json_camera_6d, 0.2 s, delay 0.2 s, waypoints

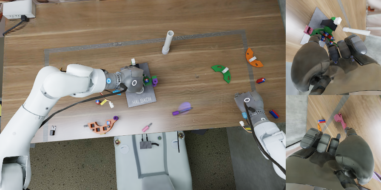R 456 39 831, 53 5 85, 8 99 -11, 23, tips -53 -145 234, -52 -174 233, -27 -142 136, -6 -143 132, 16 -145 128. L -54 -56 769, -16 -25 96, 97 -21 11, 15, tips -45 157 224, -44 179 224, -21 153 128, -1 156 123, 20 157 118. Camera 888, 0 -16 -99
{"right": {"position": [0.456, 0.039, 0.831], "rotation": [0.845, -0.127, -0.520, 0.080, 0.991, -0.111], "gripper": 0.023, "thumb": [-0.053, -0.145, 0.234], "index": [-0.052, -0.174, 0.233], "middle": [-0.027, -0.142, 0.136], "ring": [-0.006, -0.143, 0.132], "little": [0.016, -0.145, 0.128]}, "left": {"position": [-0.054, -0.056, 0.769], "rotation": [-0.178, -0.945, -0.275, 0.971, -0.214, 0.107], "gripper": 0.015, "thumb": [-0.045, 0.157, 0.224], "index": [-0.044, 0.179, 0.224], "middle": [-0.021, 0.153, 0.128], "ring": [-0.001, 0.156, 0.123], "little": [0.020, 0.157, 0.118]}}

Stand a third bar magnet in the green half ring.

{"right": {"position": [0.456, 0.039, 0.832], "rotation": [0.845, -0.127, -0.520, 0.080, 0.990, -0.113], "gripper": 0.025, "thumb": [-0.053, -0.146, 0.234], "index": [-0.052, -0.172, 0.233], "middle": [-0.027, -0.142, 0.136], "ring": [-0.006, -0.143, 0.132], "little": [0.016, -0.145, 0.128]}, "left": {"position": [-0.056, -0.054, 0.776], "rotation": [-0.177, -0.945, -0.273, 0.971, -0.213, 0.107], "gripper": 0.000, "thumb": [-0.045, 0.157, 0.224], "index": [-0.044, 0.179, 0.224], "middle": [-0.021, 0.153, 0.128], "ring": [-0.001, 0.156, 0.123], "little": [0.020, 0.157, 0.118]}}
